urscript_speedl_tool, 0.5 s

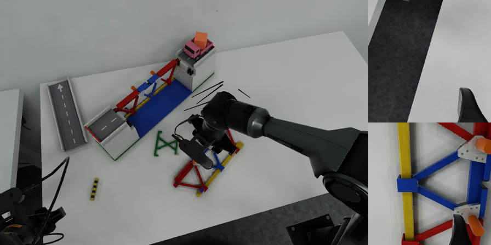R 68 664 245, -3 100 0, -76 -2 65, 39. L -331 613 42, -20 91 35, 86 0 51, 33. Camera 740, 0 90 43, 100 0 0

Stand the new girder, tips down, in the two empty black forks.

speedl(in_tool([-0.002, 0.001, 0.000, -0.01, 0.00, -0.01]), a=5) # right
rq_move(152) # right
speedl(in_tool([0.000, 0.000, 0.000, 0.00, 0.00, 0.00]), a=5) # left
rq_move(171) # left
